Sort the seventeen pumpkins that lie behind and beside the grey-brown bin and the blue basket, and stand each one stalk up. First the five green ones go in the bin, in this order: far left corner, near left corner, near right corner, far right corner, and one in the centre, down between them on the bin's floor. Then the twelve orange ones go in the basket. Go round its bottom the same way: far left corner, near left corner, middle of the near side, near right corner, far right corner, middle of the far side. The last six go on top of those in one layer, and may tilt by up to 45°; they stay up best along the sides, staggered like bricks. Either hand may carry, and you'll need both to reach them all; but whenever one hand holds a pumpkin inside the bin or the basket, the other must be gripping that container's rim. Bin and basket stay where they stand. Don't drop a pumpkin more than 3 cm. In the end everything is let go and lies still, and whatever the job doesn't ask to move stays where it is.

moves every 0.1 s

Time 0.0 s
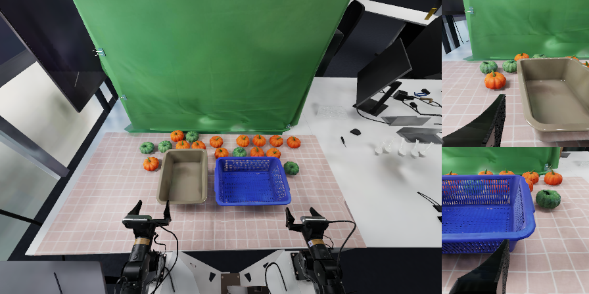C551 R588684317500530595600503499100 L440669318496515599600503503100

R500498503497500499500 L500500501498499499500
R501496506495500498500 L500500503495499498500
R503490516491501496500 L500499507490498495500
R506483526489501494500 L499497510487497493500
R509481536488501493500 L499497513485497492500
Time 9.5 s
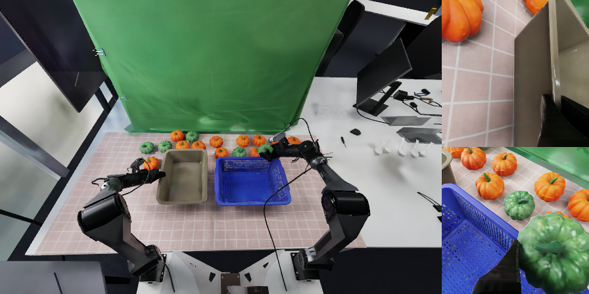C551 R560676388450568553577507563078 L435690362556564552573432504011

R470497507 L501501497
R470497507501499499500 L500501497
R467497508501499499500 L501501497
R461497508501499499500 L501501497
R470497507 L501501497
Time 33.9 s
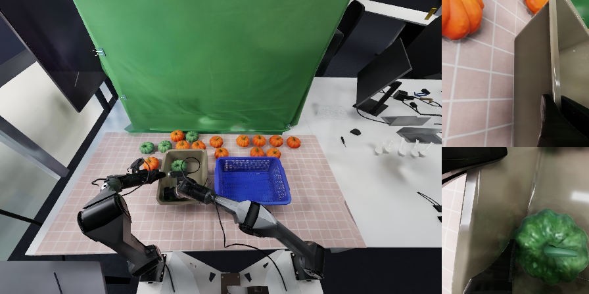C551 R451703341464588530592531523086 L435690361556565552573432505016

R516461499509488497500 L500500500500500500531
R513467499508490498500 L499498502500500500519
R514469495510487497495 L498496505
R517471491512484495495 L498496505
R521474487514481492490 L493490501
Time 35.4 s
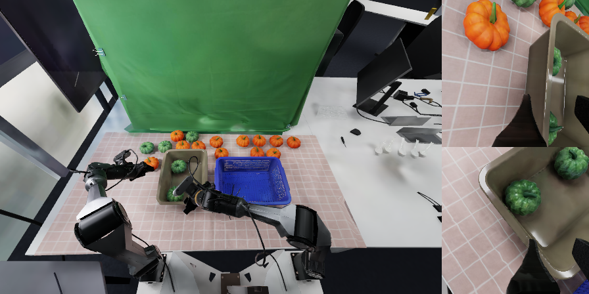C551 R473678327458580542560489579044 L421677360543578546583446515058

R513492490509488496500 L495499540495494506526
R515492489509487496500 L495500546495493507513
R511493492507490497500 L495499536496494505500
R511494492507490497500 L497500536496493505521
R512495491508489496500 L498500540497493506521
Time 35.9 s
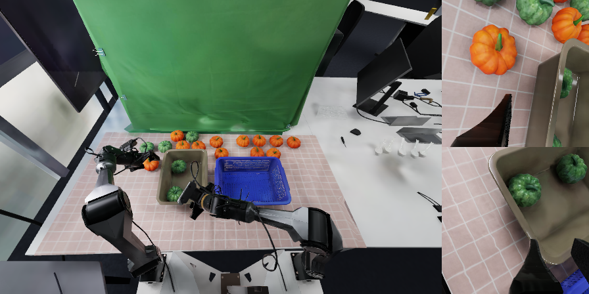C551 R478676324456578544548479585042 L420680374533585541587456523092

R514495490509487495500 L499500547497493507510
R511495492507490497500 L498499537498494505500
R511497493507490497500 L499499537498493506500
R512498492508489496500 L500500540498493507500
R514499491509488495500 L502501545498492508500
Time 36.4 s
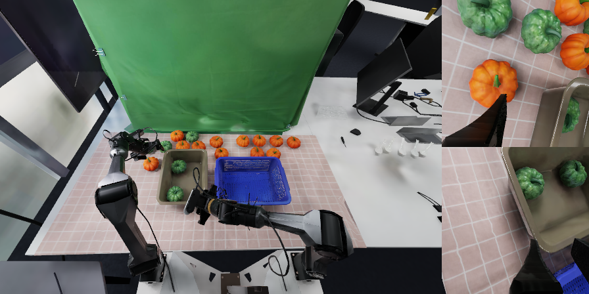C551 R483675320454576545533468589042 L420682390520590538590467530098

R511499493507490497500 L502501533498493505500
R510501494507490497500 L503505531498492505500
R509504495508489497500 L503509534499492506500
R509506495509488496500 L504511538500491508500
R507504496507490497500 L504508528500493505500
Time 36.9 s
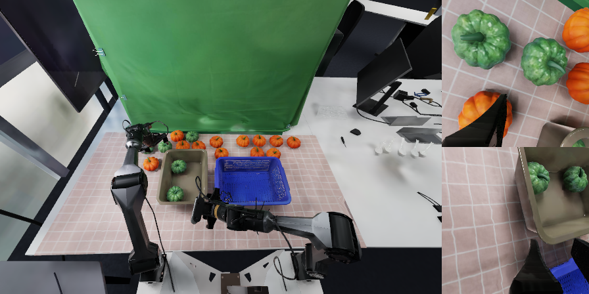C551 R487676318451574545518458589042 L422688405507593536590479538098

R502508501507490497500 L503508522500493504500
R498512504507489497500 L502508519500494503500
R496515505507489496500 L501508518501494503500
R498513506505493496500 L502505513501495502500
R498514508504495497500 L501500508501497501500
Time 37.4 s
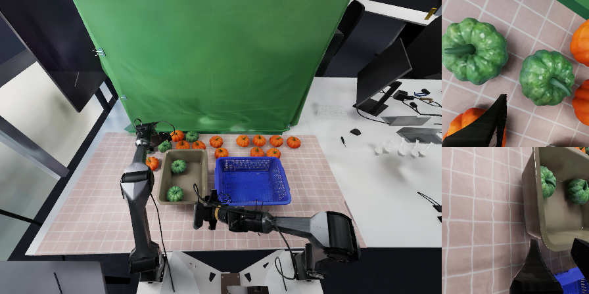C551 R486680318447572544505451587042 L422694411499594535589485542098

R498513508502497498500 L501495505502497500500
R497513508502497498500 L500494504502498499500
R498512508501498498500 L501494503502498498500
R498511507501498498500 L501493503502498498500
R498510507502498498500 L501494503502498499500
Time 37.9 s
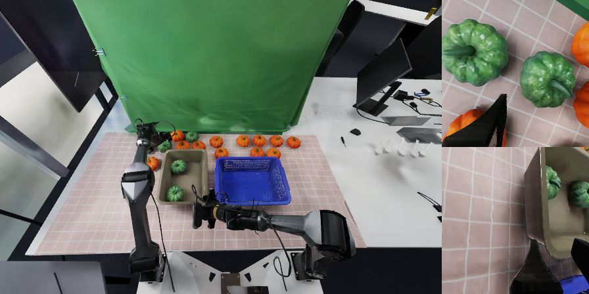C551 R484683320446572543501449586042 L422694411499594535589485543098

R497510507502498498500 L500494503
R498507507 L501493503502498499500
R500505506 L501494503502498498500
R500502505 L501494503502498498500
R500501504 L501494503502498498500
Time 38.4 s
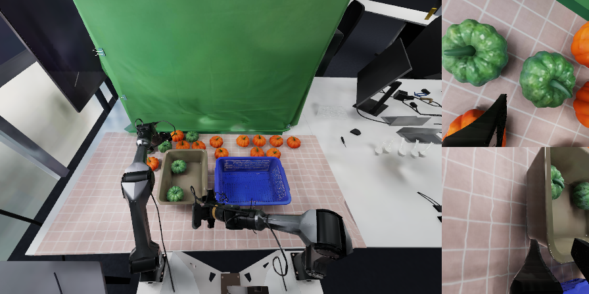C551 R483685321446572543499448585042 L422694411499594535589485543098

R500501504 L500494503
R501501504 L500493503
R501501504 L500494503
R501501504 L500494503
R501501504 L500494503
R501501504 L500494503
R500501503 L500494503
R500501502 L501495502
L501497501
L501498501
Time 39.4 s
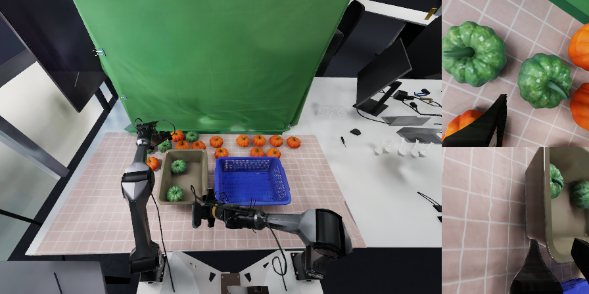C551 R483686321446572544499448585042 L422693412499593536589484544098

L501498501
hold
hold
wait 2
R497503503 L499505505499499503500
R494507505 L499510510499499505500
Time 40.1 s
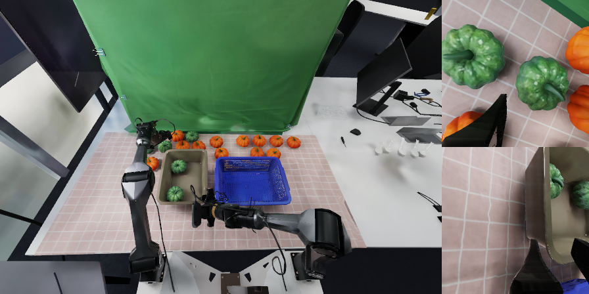C551 R483686322446572544499448585042 L422692413498593537588484544098

R491512508 L499521512498499507500
R489516510 L499531511496499507500
R489515510 L500533507497500505500
R490513509 L500531504498500503500
R493509506 L500522504
